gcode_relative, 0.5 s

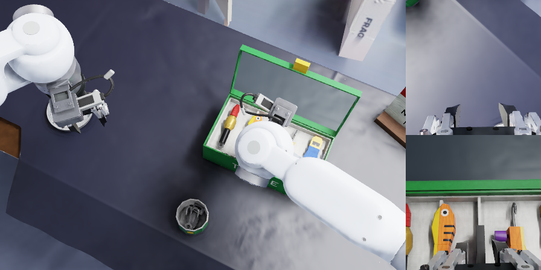R 574 -13 89, 45 -3 -89, -5 -100 0, 29. L 414 339 201, 1 0 -100, -64 77 -1, 49. Camera 170 -13 1026, 35 15 -92, 38 -92 0

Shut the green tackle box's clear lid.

T1 G91 G1 X3.8 Y-0.7 Z35.8 A-0.2 B-0.5 C0.0 S29.8
T2 G91 G1 X0.0 Y0.0 Z0.0 A0.0 B0.0 C0.0 S50.0
